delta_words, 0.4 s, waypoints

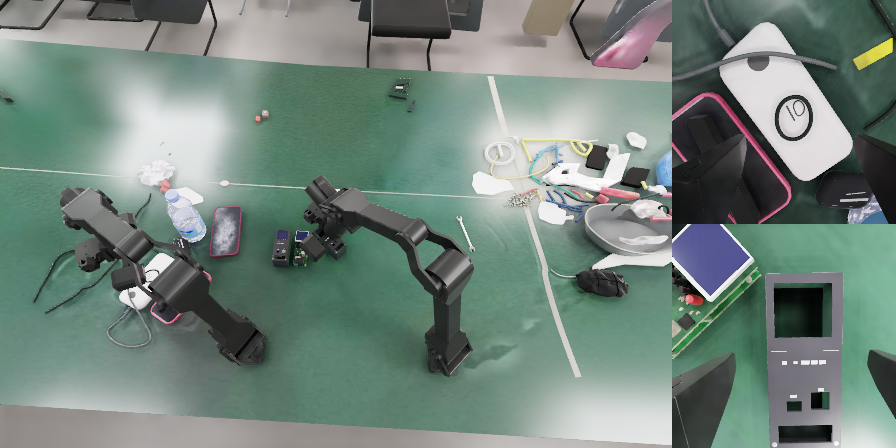R -10 873 450, -18 97 19, 71 -1 71, 74. L -478 809 346, -13 99 -5, -39 0 92, 63. Camera 921, 1 87 49, 100 -1 0

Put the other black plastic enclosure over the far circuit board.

R down 1 away 1 tipaway 0 close 45 L right 0 close 1
